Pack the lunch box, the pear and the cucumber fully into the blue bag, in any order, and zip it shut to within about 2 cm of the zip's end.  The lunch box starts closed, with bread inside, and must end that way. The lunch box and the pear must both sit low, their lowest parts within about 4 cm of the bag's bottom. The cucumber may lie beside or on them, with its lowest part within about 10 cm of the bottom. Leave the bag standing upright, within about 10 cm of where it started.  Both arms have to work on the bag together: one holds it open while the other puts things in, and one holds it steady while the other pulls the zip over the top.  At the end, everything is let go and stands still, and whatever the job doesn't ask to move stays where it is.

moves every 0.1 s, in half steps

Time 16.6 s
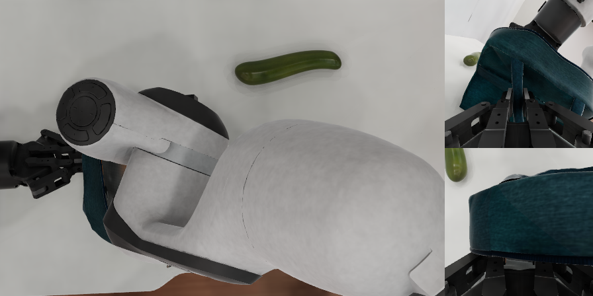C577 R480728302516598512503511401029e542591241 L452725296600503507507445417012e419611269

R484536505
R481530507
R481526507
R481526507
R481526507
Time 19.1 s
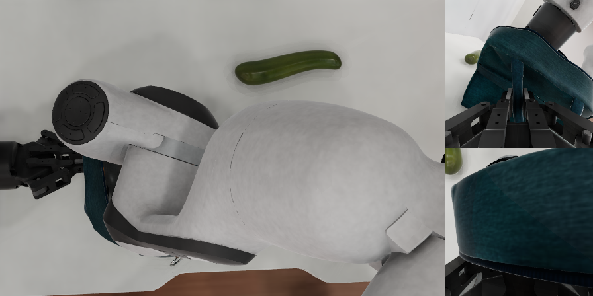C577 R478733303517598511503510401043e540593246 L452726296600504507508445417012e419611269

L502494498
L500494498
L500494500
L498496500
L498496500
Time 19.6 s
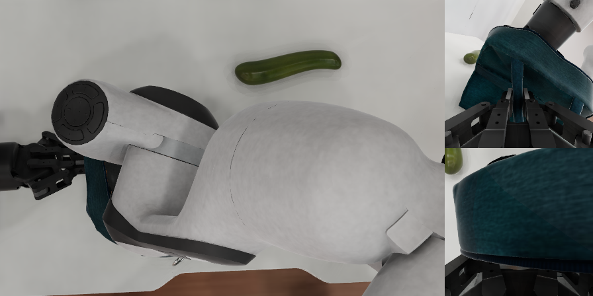C577 R478733303517598511504511401043e540593246 L453725295600505507508445417012e419611268

L498496502
L496498502
R502504496 L496498502
R502506494 L494498504
R503508492 L494498504
R503508492 L494498504
R497478492 L494498504
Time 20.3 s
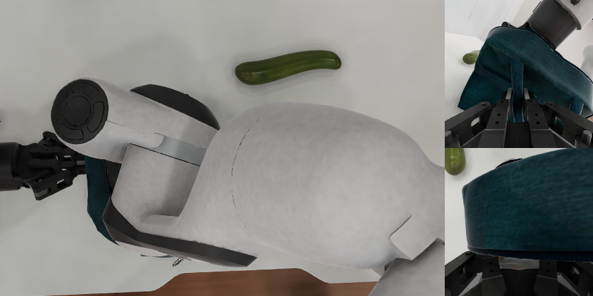C577 R477732303516598511503511401043e540592245 L453725295600504507508445417012e419611268

R490448493 L494498504
R485404493 L494498504
R481366492 L496498504
R480340494506500496500 L496498504
R481328492506500496500 L498500504
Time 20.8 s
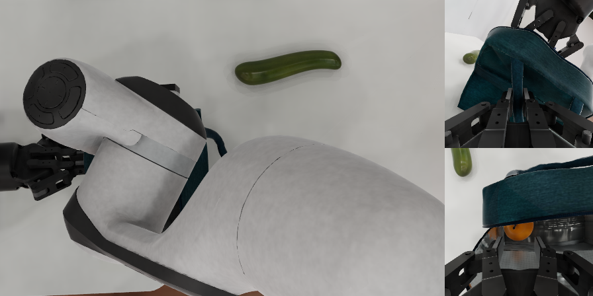C577 R474715301516598509503509400043e543589233 L452725295600505507508445417012e419610268

R511342491504502496500 L498500504
R539360487
R569410485500504496507
R590450483500506494507
R602482480498506494507
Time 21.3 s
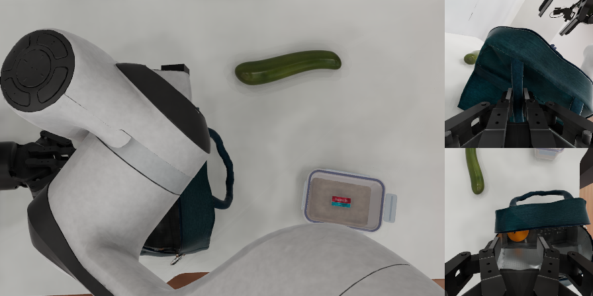C577 R481694298518598509502509400049e548586214 L452725296600505507508445417012e419610268

R584500482498506496500
R584502480498506496505
R586498478500506496505
R596494477498506496500
R580490482500504496500
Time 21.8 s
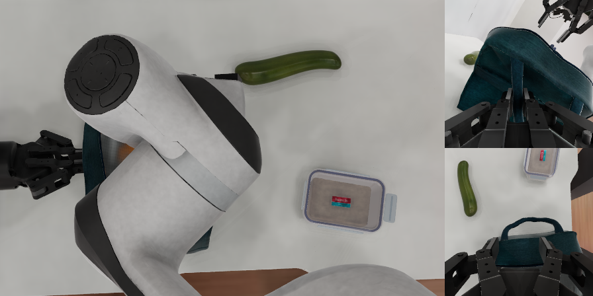C577 R497695295522597505499506400054e551586205 L452725296600504507508445417012e419610268

R582488480500504496505
R584488478500506496505
R594490475500506496500
R578492480500506498500
R582494478500506498505
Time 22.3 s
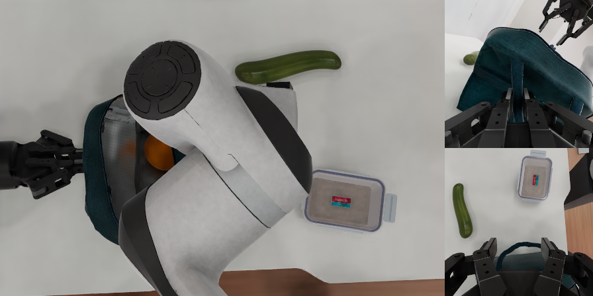C577 R511695292525597503496504400060e555588196 L452725296600504507508445417012e419610268

R584494478500506496505
R594496475500506496505
R578496482
R580500482500504496505
R586506480500504494505
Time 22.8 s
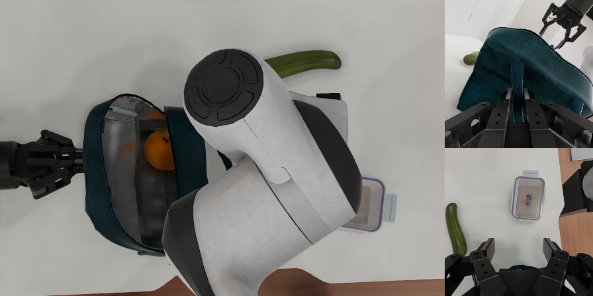C577 R525696288527596500492502400067e557590188 L452725296600504507508445417012e419610268

R596510479500506494500
R579508484502504494500
R583514486503502492500
R587518487503502490500
R595526487503502488500
